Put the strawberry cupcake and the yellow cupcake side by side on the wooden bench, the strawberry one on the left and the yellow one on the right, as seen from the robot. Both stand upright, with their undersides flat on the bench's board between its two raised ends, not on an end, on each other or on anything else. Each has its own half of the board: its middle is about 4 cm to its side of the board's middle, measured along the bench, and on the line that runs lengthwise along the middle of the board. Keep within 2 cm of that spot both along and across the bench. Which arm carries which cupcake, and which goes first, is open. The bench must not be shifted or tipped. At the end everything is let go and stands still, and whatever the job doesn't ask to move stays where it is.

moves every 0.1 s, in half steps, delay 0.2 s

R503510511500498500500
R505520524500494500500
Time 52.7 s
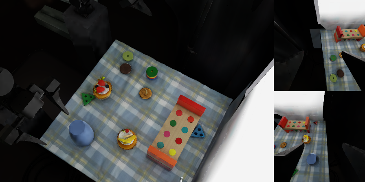C566 R449664298565566462448503414087 L518669393562565456440504420086

R512540547498490499500
R514554566499486498500
R516568582501482498500
R517574586501480498500
R520576591499478498500
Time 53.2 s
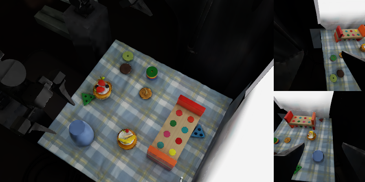C566 R451674309569565468456502410086 L518669394562565456440504420086

R520576589499478498500
R520574591501478498500
R518576590501478498500
R517572586499480496500
R516570582501482498500
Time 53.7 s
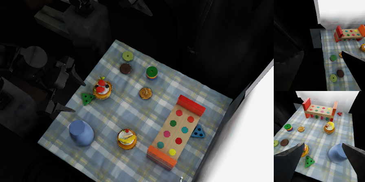C566 R456693332575564482475503403086 L518669394562565456440504420086

R514558566501484498500
R513548558500484500500
R510534538500488500500
R506520529501492498500
R502512513
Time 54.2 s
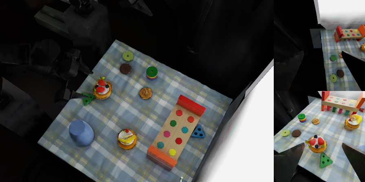C566 R459708349577563494489503401086 L518669394562565456440504420086

R501506504
hold
hold
hold
hold
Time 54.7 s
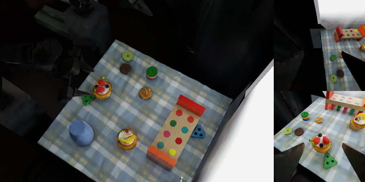C566 R460710351578563496492503400086 L518669394562565456440504420086

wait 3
R506512500
R515524500
R527542499
R534556499499498502500
R534554499
R530548498
R523532500
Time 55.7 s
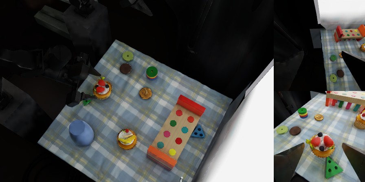C566 R465719351577563496492503400086 L518669394562565456440504420086

R516522501
R508510500501502498470
R504502501501502498470
R501498502500500500483
R500500500500500500495
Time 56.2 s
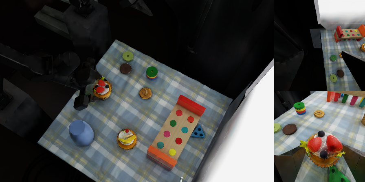C566 R469726351577563496492503400068 L518669394562565456440504420086

R500498500500500500495
R500498500500500500495
R500490500500500500505
R502478501
R504460499
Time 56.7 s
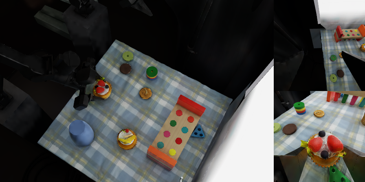C566 R469726351577564495492503400062 L518669394562565456440504420086

R509446496
R514448496
R516454494
R513466498
R509474496
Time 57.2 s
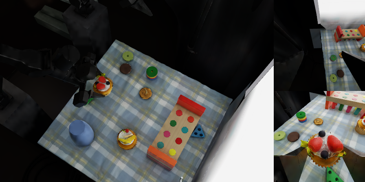C566 R471716350577564495491503400062 L518669394562565456440504420086

R504486499
R502494501
R500500500
hold
hold
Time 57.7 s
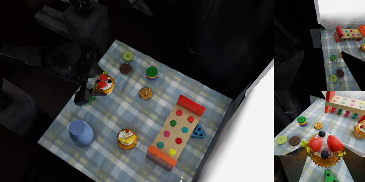C566 R473712349577563495491503400062 L518669394562565456440504420086

hold
R512496493500498500500
R527492487
R553484476500494500500
R571480468500490500500
R589476459498488499500
R596474457498486499500
R601472454499484498500
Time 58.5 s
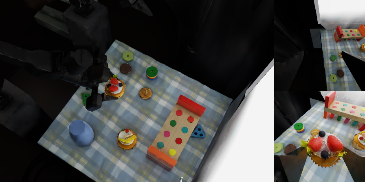C566 R485709344577564499496503400062 L518669394562565456440504420086

R602472454501482498500
R601474454501484498500
R596480455498484499500
R591484459498484499500
R586486462498484499500
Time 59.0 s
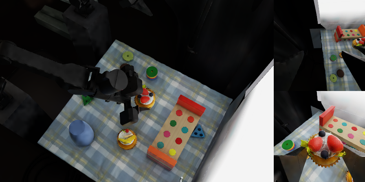C566 R510703332577563509509504400062 L518669394562565456440504420086

R578490466500492500500
R573492469
R564496473500504500500
R560498471
R548508478
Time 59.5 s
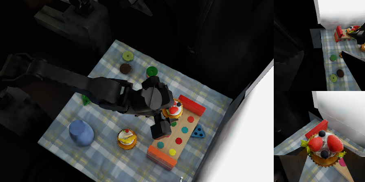C566 R530702323576563515517503402062 L518669394562565456440504420086

R538520484
R521528491
R509532496
R502526499
R500520500
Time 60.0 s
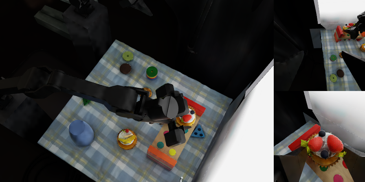C566 R539706319576563514515503401062 L518669394562565456440504420086

R499510502
hold
hold
hold
hold
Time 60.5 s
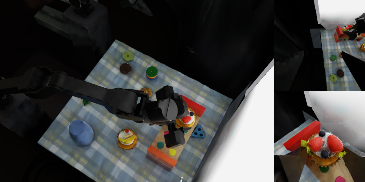C566 R540709319576563514515503401062 L518669394562565456440504420086

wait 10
R500500500500502500517
R501500502500502500517
R500502500500500500509
R500494500
hold
hold
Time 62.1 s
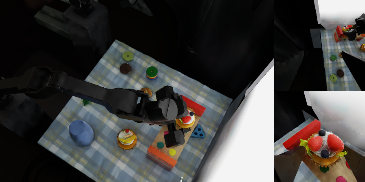C566 R539710319576563514515503401077 L518669394562565456440504420086

hold
R494494498
R486488498
R473472494500502500500 L496506486500506500500
R462466495 L492514471499512498500
R448454491500504500500 L484528441497524497500
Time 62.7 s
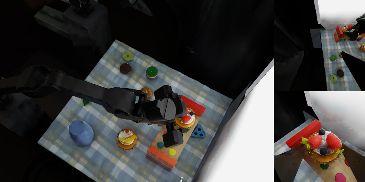C566 R537708319576563513515503401077 L518669393562565456440504420086

R441446489 L477538421495532496500
R426442483500506500509 L472546402493538494500
R410446479500508500509 L470550396493538494500
R400456471500514500500 L469550391493538494500
R395468466500518500500 L469550391493538496500
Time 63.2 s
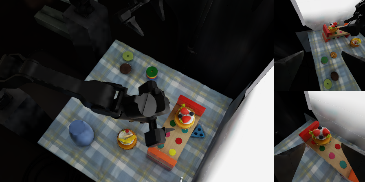C566 R523695316577563511511504401085 L512678376551561440423503437086

R395478462500526500500 L469550391493536496500
R395484460502530501500 L468552393493534496500
R395486460501532502500 L468550393493532496500
R393486459499532502500 L466548393491532495500
R393488459499534502500 L466550393491530495500
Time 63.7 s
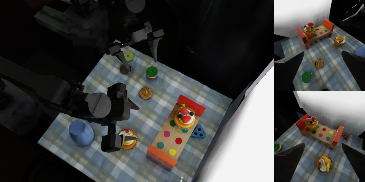C566 R497688307577564495491503400086 L503692349532556423407503464086

R391490458501536502500 L468552393493530496500
R399488461502536501500 L469546398492528498500
R404490464502534501500 L470544402492526498500
R423490472500528500500 L477538419494516498500
R436492476502524501500 L480532432498510499500
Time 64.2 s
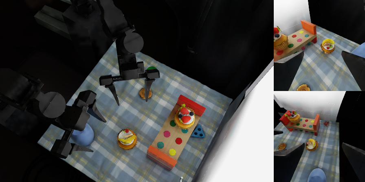C566 R470684298571565473462503407086 L494705324512550414401503488086

R455494483500518500500 L485520452500506500500
R466496488500512500500 L491514466500504500500
R485498494 L497506482
R495496496 L500502494
hold
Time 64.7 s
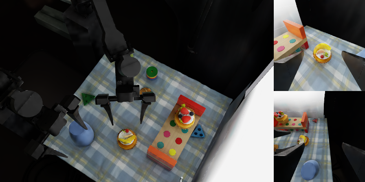C566 R458682293566565462448503415086 L490712311506549413400504496086

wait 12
L500512492
L498526485
L500544471
L500558463
L500556463
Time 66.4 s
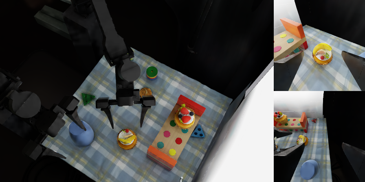C566 R457682293566565462447503415086 L490716308506549413400504496086

L501550469
L502534478
L502522484
L498512491500502500468
L501504498500500500468
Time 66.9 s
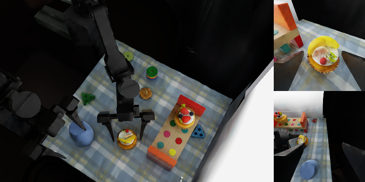C566 R457682293566565462447503415086 L490728301506549413400504496086

L500502500500500500483
hold
hold
hold
L499490502500500500507
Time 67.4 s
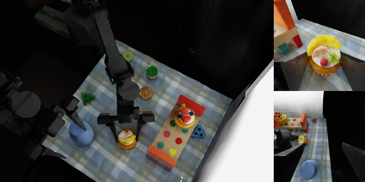C566 R457682293566565462447503415086 L490729300505549413400504496057

L501480502
L503460505
L504444507
L501444513
L500452515
L501468513
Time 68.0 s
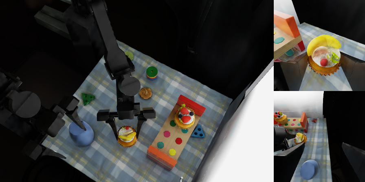C566 R457682293566565462447503415086 L490721302506549413400503495057

L497476510
L501486504
L499494502
hold
hold
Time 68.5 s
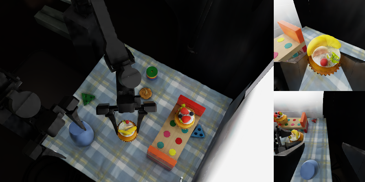C566 R457682293566565462447503415086 L490714304506549413400503495057

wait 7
L508494502500494500500
L513486504500486500500
L531476509500472500500
L544470513499462502500
L559464506498452501500
L568466501498446501500
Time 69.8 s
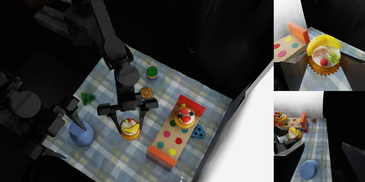C566 R457682293566565462447503415086 L495711305517549414402504483057

L571472493498446501500
L568480488499450502500
L561488482499456504500
L558494479498458501500
L552496479498468501500
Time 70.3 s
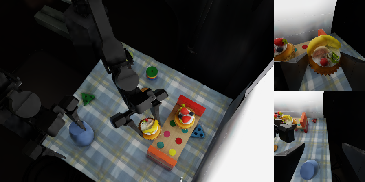C566 R457682293566565462447503415086 L512705302551549429418504443057

L550500479500476500500
L541504481500488500500
L534510483500494500500
L524522488
L515526492
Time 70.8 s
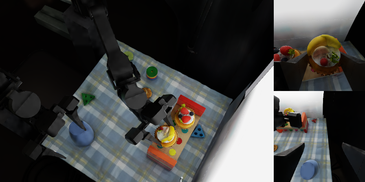C566 R457682293566565462447503415086 L525705297566548442432504427057

L505526495
L502522499
L500518500
L500514500
L501506498
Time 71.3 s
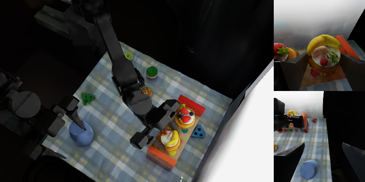C566 R457682293566565462447503415086 L527711296566549442432504426057

L500502500
hold
hold
hold
hold
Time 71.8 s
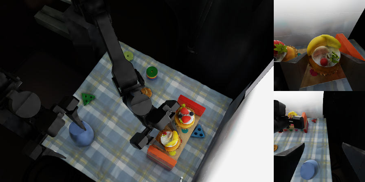C566 R457682293566565462447503415086 L527712296566549442432504426057

L500502500500498500519
L500500500500498500519
L500502500500500500510
hold
hold
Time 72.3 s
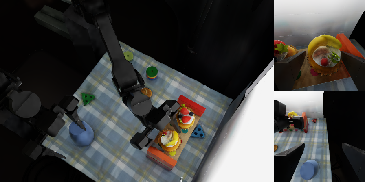C566 R457682293566565462447503415086 L528712296566549443433504426077

hold
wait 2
L495494505
L487486509
L477472516
L469462522500504500500
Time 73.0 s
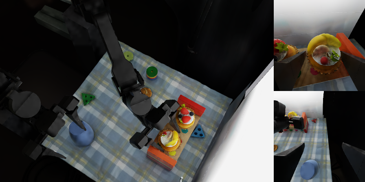C566 R457682293566565462447503415086 L527712296566549443432504426076

L458450530500508500500
L448444535500510500500
L453446534500510500510
L456450529500510500510
L469468522500508500506
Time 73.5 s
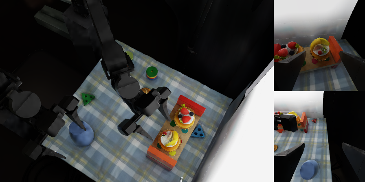C566 R457682293566565462447503415086 L517700303563548439429504430078

L477476514
L490490507
L495496503
hold
hold
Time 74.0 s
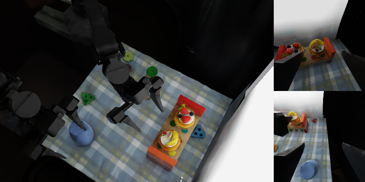C566 R457682293566565462447503415086 L511693306560548436426504433087

hold
hold
hold
hold
hold
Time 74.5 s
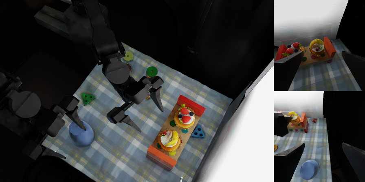C566 R457682293566565462447503415086 L511693307560548436426504433087

hold
hold
hold
hold
hold
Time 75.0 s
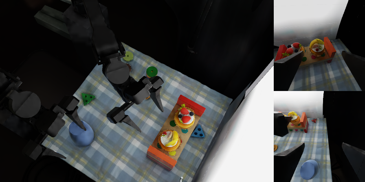C566 R457682293566565462447503415086 L511693307560548436426504433087

hold
hold
hold
hold
hold
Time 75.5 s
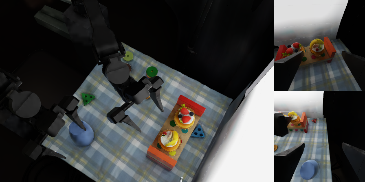C566 R457682293566565462447503415086 L511693307560548436426504433087

done
